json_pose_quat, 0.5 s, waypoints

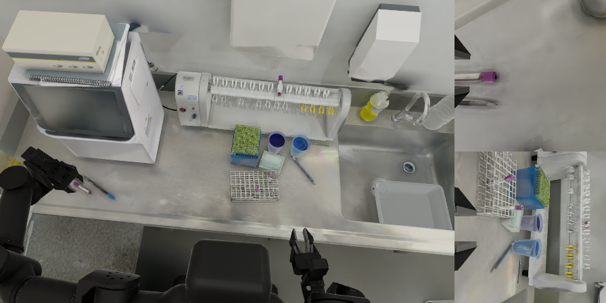R 257 -224 115, 95 16 -27, 17 -99 0, 29. L 369 580 52, 0 -2 -100, 89 -45 1, 30. Camera 62 6 1159, 41 3 -91, 9 -100 1
{"right": {"position": [0.257, -0.224, 0.115], "rotation": [0.052, -0.795, -0.065, -0.600], "gripper": 0.029}, "left": {"position": [0.369, 0.580, 0.052], "rotation": [0.011, 0.851, 0.525, -0.006], "gripper": 0.030}}

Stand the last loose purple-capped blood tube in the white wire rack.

{"right": {"position": [0.257, -0.223, 0.115], "gripper": 0.030}, "left": {"position": [0.383, 0.595, 0.043], "rotation": [0.020, 0.840, 0.542, -0.020]}}
